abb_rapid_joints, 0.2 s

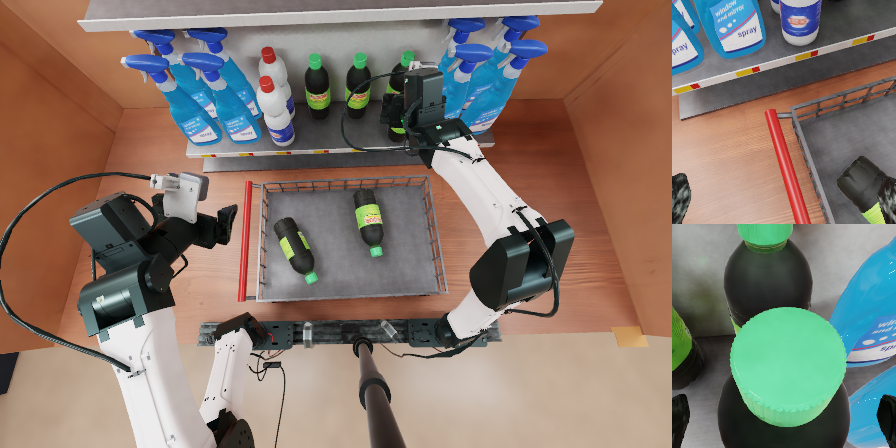R joints 16 109 94 -20 19 11, 543 -153 253, 83 -10 -55, -10 -99 1, 93. L joints 22 53 63 -53 26 29, 267 279 301, 77 -17 -62, -27 -96 -8, 88. Camera 64 27 792, 30 1 -95, -2 -100 -1
T_ROB_R: MoveAbsJ [16.3,109.0,93.8,-20.0,18.7,11.3], vmax, fine, tool0;
T_ROB_R: g_MoveTo 92.6;
T_ROB_L: MoveAbsJ [21.6,52.8,62.7,-53.5,26.0,29.0], vmax, fine, tool0;
T_ROB_L: g_MoveTo 88.3;

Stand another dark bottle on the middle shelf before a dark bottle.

T_ROB_R: MoveAbsJ [15.7,100.7,89.9,-22.2,15.4,8.8], vmax, fine, tool0;
T_ROB_R: g_MoveTo 93.2;
T_ROB_L: MoveAbsJ [18.7,52.7,61.8,-55.1,24.4,36.9], vmax, fine, tool0;
T_ROB_L: g_MoveTo 87.8;
